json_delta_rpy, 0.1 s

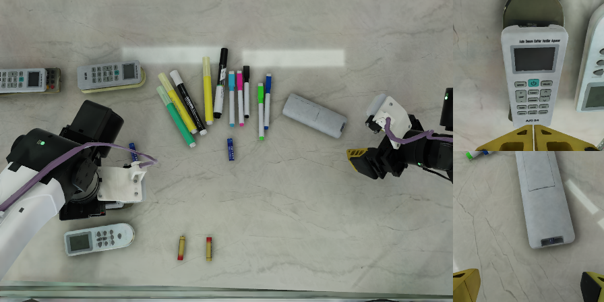R 330 -239 60, 32 61 -73, 81 -57 -12, 66. L 229 248 94, -4 21 -98, -99 -11 2, 0. Camera 151 -1 847, 20 1 -98, 0 -100 -1

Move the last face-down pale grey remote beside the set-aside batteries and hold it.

{"right": {"position": {"x": 5.6, "y": -0.8, "z": -3.0}, "rotation": {"roll": -0.4, "pitch": -1.4, "yaw": 0.2}}}
